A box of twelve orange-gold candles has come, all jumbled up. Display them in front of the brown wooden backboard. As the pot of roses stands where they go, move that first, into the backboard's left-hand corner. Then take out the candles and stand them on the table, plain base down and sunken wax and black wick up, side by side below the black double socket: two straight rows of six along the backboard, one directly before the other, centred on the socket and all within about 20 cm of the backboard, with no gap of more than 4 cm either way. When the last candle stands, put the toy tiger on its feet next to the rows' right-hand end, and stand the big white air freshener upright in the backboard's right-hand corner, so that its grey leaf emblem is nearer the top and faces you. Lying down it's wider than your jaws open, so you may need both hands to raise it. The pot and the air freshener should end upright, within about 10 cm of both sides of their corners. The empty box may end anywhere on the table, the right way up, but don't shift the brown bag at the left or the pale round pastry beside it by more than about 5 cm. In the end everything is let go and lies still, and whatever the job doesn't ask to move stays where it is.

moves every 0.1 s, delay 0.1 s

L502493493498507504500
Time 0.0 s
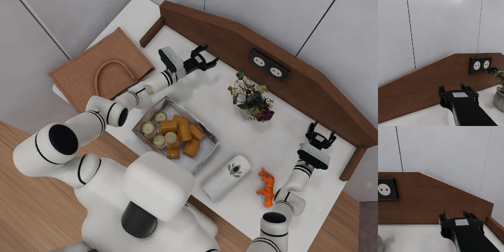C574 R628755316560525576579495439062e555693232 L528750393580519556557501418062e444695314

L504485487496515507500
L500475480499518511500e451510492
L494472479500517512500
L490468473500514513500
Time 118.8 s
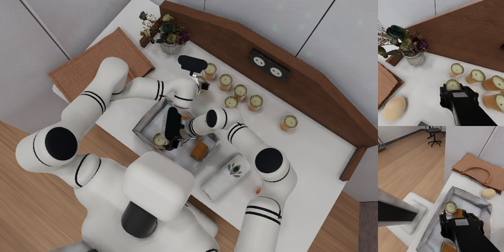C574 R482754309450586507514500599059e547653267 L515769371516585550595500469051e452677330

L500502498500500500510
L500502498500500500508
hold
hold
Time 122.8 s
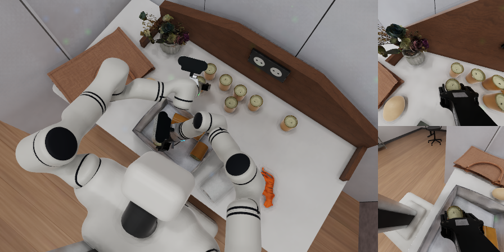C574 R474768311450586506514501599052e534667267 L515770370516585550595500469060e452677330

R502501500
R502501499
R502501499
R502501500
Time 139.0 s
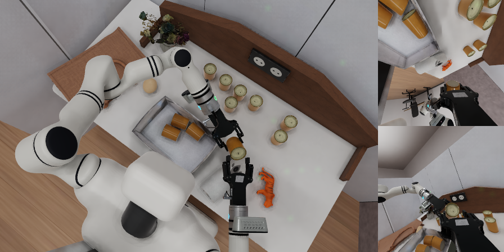C574 R541723286508503600595530491061e571685202 L539729296549558435587472541048e449677332

R500500511
R499500507
R499500506
R499500507
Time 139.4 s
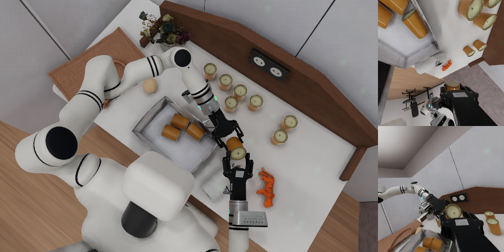C574 R541723289508503600595530492061e572685204 L539729296549558435587472541048e449677332

R500500508
R500500508
R500500505
R499501502499500500476
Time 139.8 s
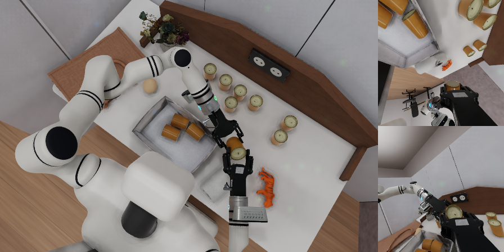C574 R541723292508503600595530492061e572685206 L539729296549558435587472541048e449677332

R499501501499500500476
R501501500499500500484
R502501500500500500487
R501501500500500500487
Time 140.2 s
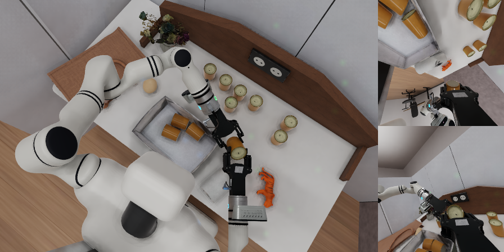C574 R541723292507503600595530492051e572685206 L540729296549558435587472541048e449677331

R501501500500500500487
hold
hold
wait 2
L499500500500500500514
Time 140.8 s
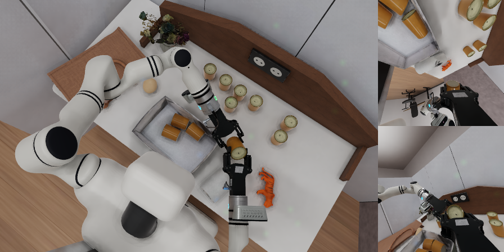C574 R541723292507503600595530492051e572685206 L540729296549558435587472541048e449677331

L499500500500500500514
L499501500500500500511
R499498500 L501502503
R499498500 L501502503
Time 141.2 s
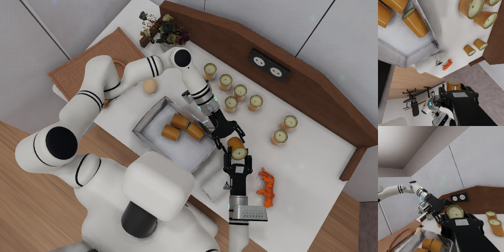C574 R541724292508503600595530492051e572685206 L539729295549557434587472540061e448676332

L501502503
L501502503
L494494511
L488487519
R501502491 L487486523503500499500
R502505482 L488489521505502498500
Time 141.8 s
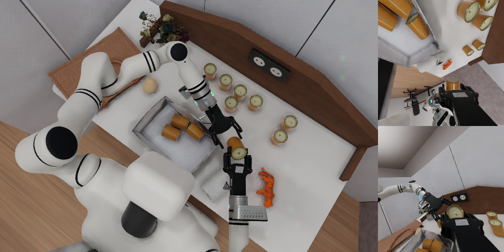C574 R541724292507503600595530492051e572684206 L536725299548557434588472539061e447675333

R507516494492501498490 L491493515509506496500
R512523510485501496490 L493497512513509495500
R513522521484499496490 L494500509513510495500
R512521525485499496490 L494502508512509496500
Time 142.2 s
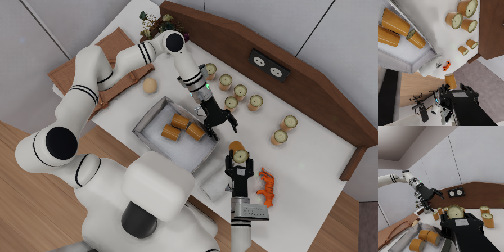C574 R544732293508520598596525487051e575680207 L532722304545563437589460522061e445671336

R511518524488499496490 L495503507510507496500
R509518525489499497490 L495502506509506496500
R510519528489499497490 L494504507509506497500
R509518530490499498490 L494505507509506497500
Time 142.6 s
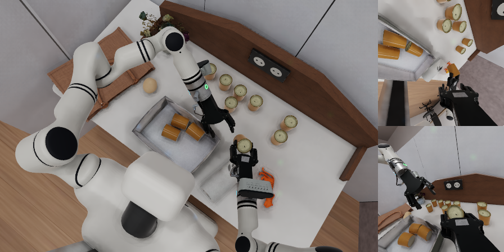C574 R549739301509534593597519484051e579675215 L530723305542568440588453508061e444669337

R506512520493499498490 L496504506506504498500
R505511521493499498490 L496504505506504497500
R506515526491499498490 L494506506509505497500
R508515533491499498490 L493506506510506496500
